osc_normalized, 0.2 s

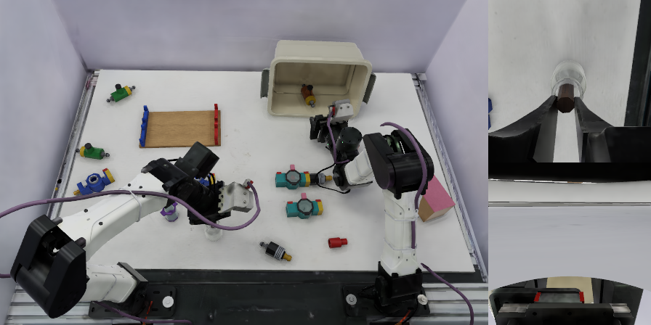R 529 -202 57, 98 20 -5, -20 98 0, 52. L 178 115 105, 1 -49 -87, -100 -2 0, 15. Camera -184 49 954, 52 -1 -85, -1 -100 1

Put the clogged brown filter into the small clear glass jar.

[0.000, 0.000, 0.000, 0.000, 0.000, 0.000, -0.10, 0.003, 0.001, -0.029, 0.000, 0.000, 0.000, 1.00]
